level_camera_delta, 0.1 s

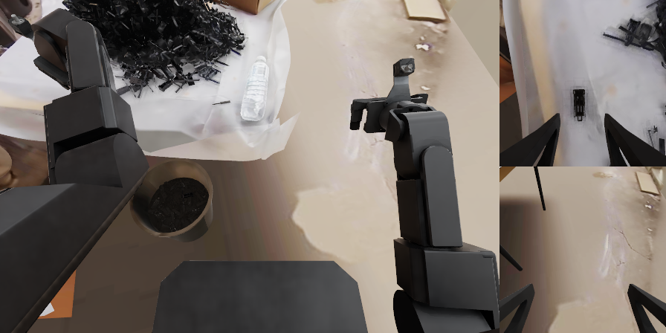R 298 392 383, 8 54 84, 99 -13 -1, 99. L -448 380 465, -53 82 23, 39 0 92, 46. Base. Camera 1017, 0 87 49, 100 0 0

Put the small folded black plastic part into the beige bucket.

L498510504496499491495 B500500500
